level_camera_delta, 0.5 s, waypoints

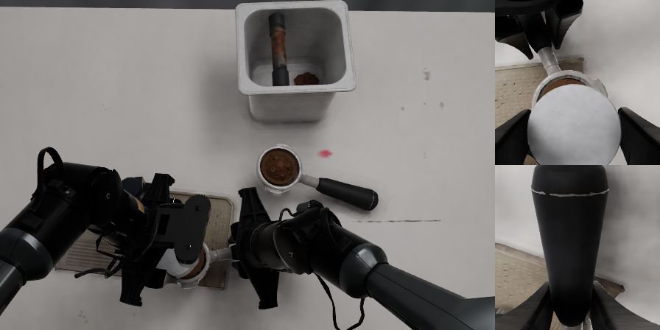R -11 852 179, -37 92 11, 17 18 -97, 26. L -98 771 160, 33 94 -8, -21 -1 -98, 63. Camera 899, 0 94 35, 100 0 0

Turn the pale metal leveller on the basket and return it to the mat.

R500500500500500500474 L511503503502502498459
